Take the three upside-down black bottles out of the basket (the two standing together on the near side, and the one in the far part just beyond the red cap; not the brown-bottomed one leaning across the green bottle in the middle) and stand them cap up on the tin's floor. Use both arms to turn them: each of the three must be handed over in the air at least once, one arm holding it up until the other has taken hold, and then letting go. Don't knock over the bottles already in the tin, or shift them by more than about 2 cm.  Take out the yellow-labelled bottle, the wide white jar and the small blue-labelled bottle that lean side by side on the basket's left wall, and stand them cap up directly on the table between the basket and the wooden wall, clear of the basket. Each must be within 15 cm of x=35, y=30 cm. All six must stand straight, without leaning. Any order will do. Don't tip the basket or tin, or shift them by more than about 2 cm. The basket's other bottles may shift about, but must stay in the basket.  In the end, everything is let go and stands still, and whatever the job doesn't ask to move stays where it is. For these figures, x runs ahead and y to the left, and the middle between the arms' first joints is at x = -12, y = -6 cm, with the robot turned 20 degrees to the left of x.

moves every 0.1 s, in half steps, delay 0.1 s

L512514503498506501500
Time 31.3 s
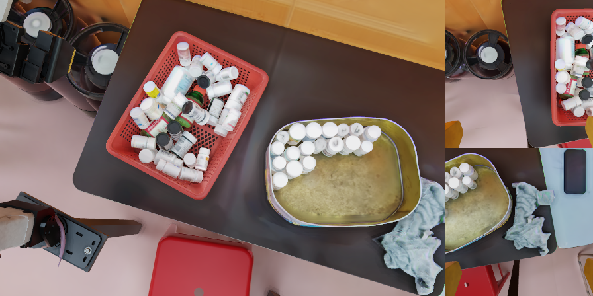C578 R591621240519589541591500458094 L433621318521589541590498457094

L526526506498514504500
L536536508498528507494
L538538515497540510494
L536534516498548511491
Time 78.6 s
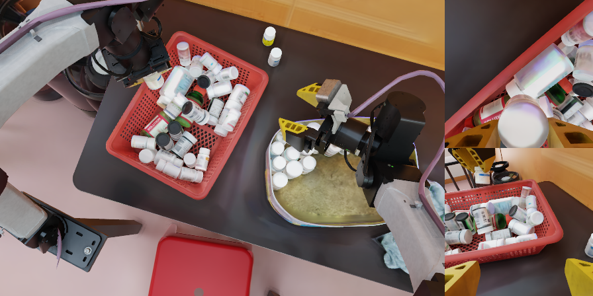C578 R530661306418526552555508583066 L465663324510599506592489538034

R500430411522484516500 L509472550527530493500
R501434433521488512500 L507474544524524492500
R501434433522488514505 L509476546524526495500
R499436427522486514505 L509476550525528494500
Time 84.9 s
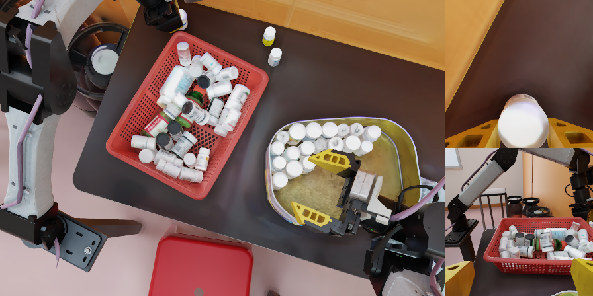C578 R531645270408500540540501592074 L474687368542591508524498403034

L500504500
L500506500
L500510500497500500500
L500512500
L500514500
L500518500496500501500
L500518500
L500520500
L499526498493500500500
L498528497493500500500
L498528497493500500515
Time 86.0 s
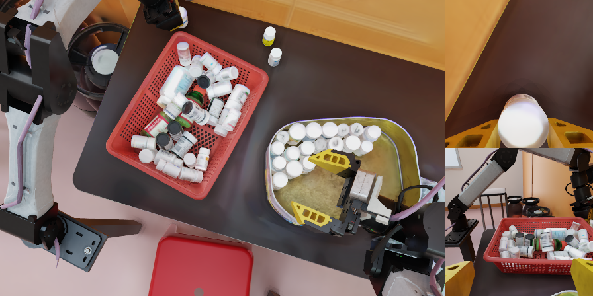C578 R531645270408500540540501592074 L475685369542590509524498403034

L498532497493500500515
L498532497494500502510
L496532498494500502500
L496528498494500502500
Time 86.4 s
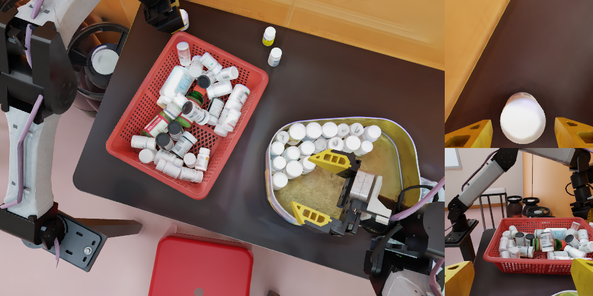C578 R531645270408500540540501592074 L475686369543590508524497403048

L497516500
L500484500
L501458502
L502426499
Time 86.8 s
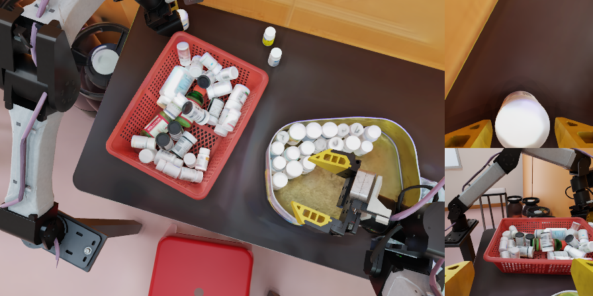C578 R531645270408500540540501592074 L474688369542591505524495403048

L501408494498498501500
L497402462493486508500
L497408431485474513500
L491438400480464520500
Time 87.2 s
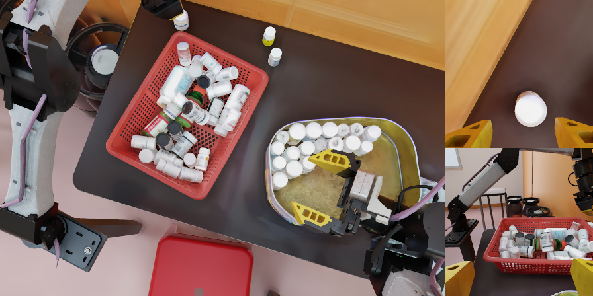C578 R531645270408500540540501592074 L475675370543590509527497404048

L495440392484460522500
L497442411493464518500
L496450424497462517495
L490464425499458518495
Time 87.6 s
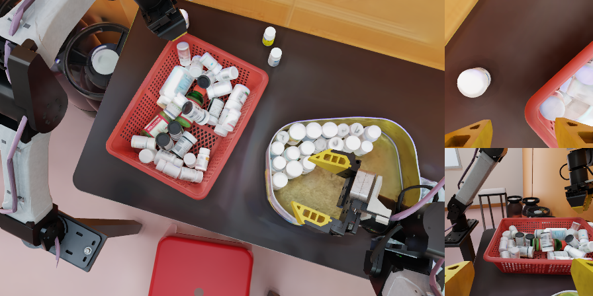C578 R531645270408500540540501592074 L476669353533594503541488409047

L488474432500460517500
L491472430500460517500
L495466429502458516500
L494468435503462515500
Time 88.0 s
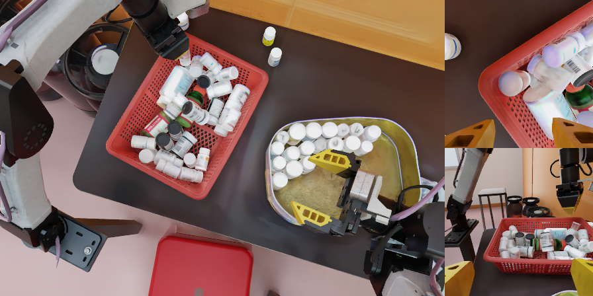C578 R531645270408500540540501592074 L475668341524597501557487418043

L493468429502460516500
L489470424501458519500
L486474426500460517500
L484474420499460518494
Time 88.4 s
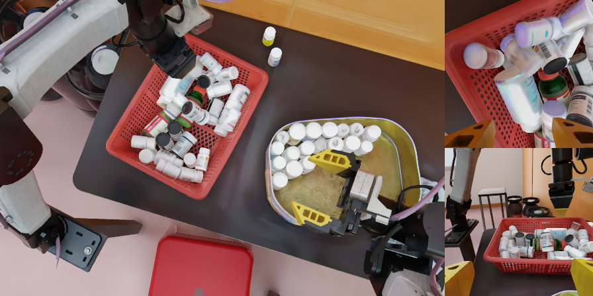C578 R531645270408500540540501592074 L477666329517599502570490429043

L480474415497458520494
L478476422499460518500
L479480417497460520500
L478484415497460520500
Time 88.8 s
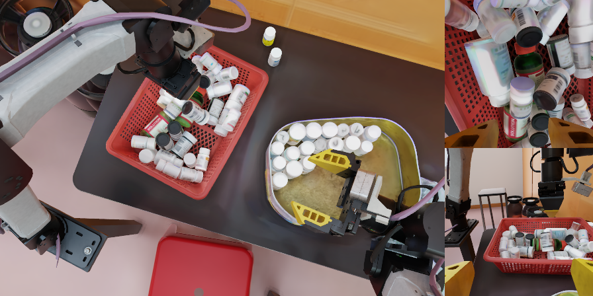C578 R531645270408500540540501592074 L478664317510600500581492441038

L477488420497462520500
L474504434500470517500
L474516454505476514500
L475522466505482511500
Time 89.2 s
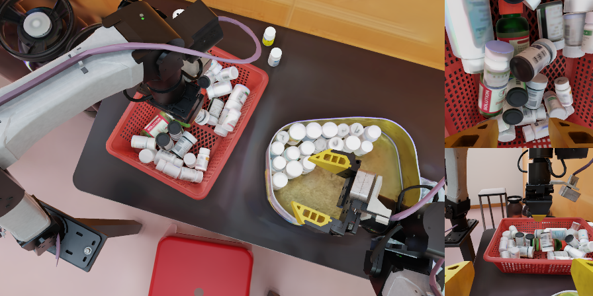C578 R531645270408500540540501592074 L478665305503600495588495454038

L483518480510486507500
L490512493512490503500
L490506500513494501500
L491504504513496501500
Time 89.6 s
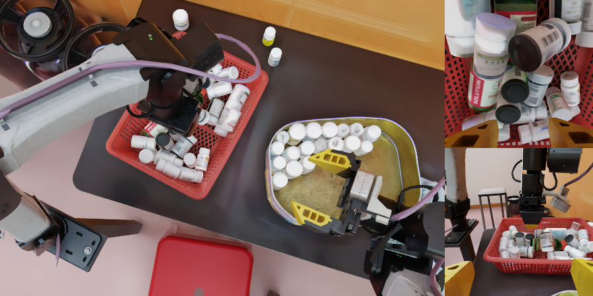C578 R531645270408500540540501592074 L476670301499600493591498459038

L489504505513498501500
L488504504511498502500
L488506504511498502500
L488502504511498502500
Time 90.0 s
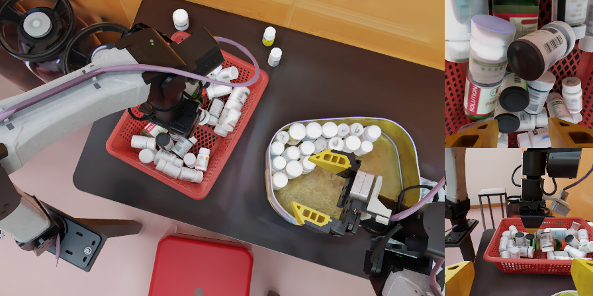C578 R531645270408500540540501592074 L476673301500600494591497460038

L487498502511500502500
L487492502511500505500
L487490502511500505500
L487488502511500505500
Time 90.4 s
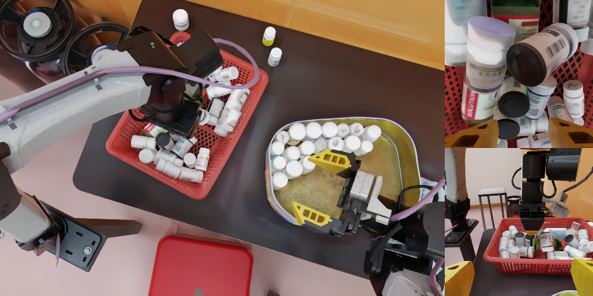C578 R531645270408500540540501592074 L476675301501600494592497460038

L487488502510500503500
L488490501510500503500
L490492500507498502500
L496496501
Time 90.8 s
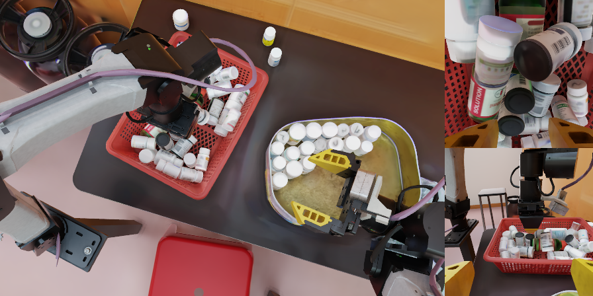C578 R531645270408500540540501592074 L475673301500600498592500460038

hold
hold
hold
hold
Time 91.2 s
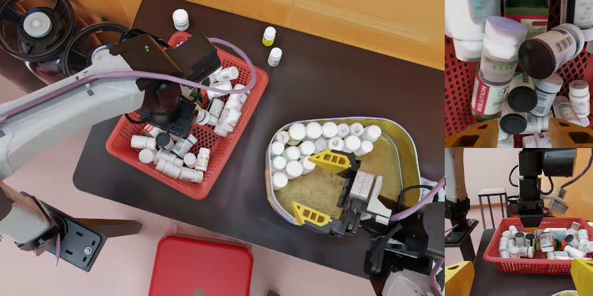C578 R531645270408500540540501592074 L475673301499600500592501460038

L499512498
L500520500
L500528500
L504530502
L505524504
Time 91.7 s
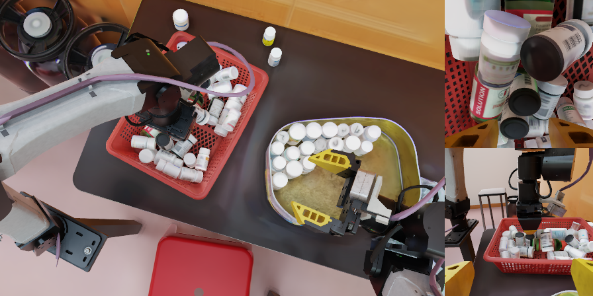C578 R531645270408500540540501592074 L474675301498600499592501460038

L505522504
L506522505
L505524504
L504526502
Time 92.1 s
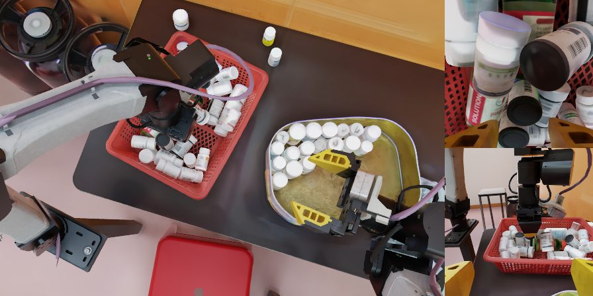C578 R531645270408500540540501592074 L474678301499600500592501460038

L504528502
L501526502
L501524502
L503524500
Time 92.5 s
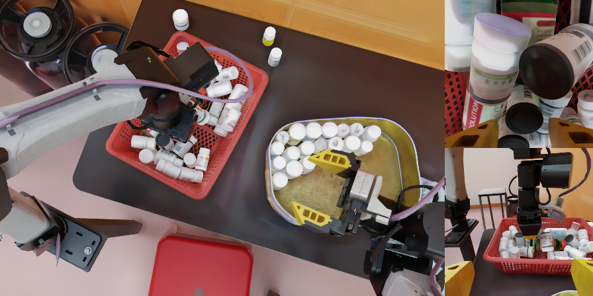C578 R531645270408500540540501592074 L474679301500600501592500460038

L503524500
L500522500
L500520500
L500518500
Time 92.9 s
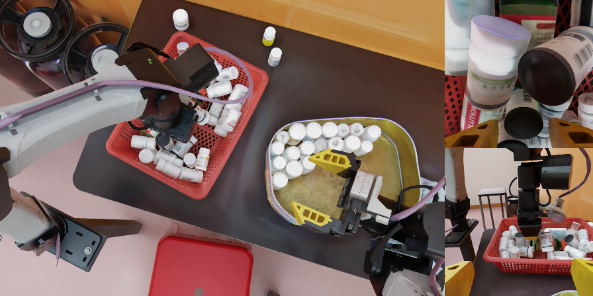C578 R531645270408500540540501592074 L475680301500600501592500461038

L500518500
L500518500
L500514500
L500508500
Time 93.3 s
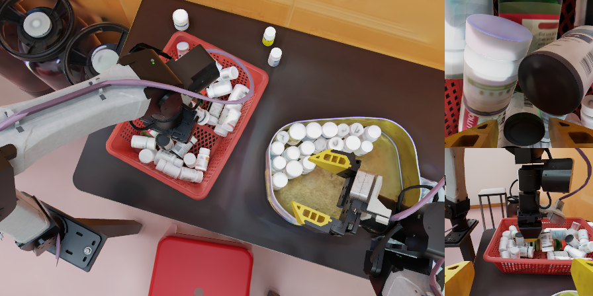C578 R531645270408500540540501592074 L475682301499600500592501461038

hold
hold
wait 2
L500500497499502498484
L502500499499502498484
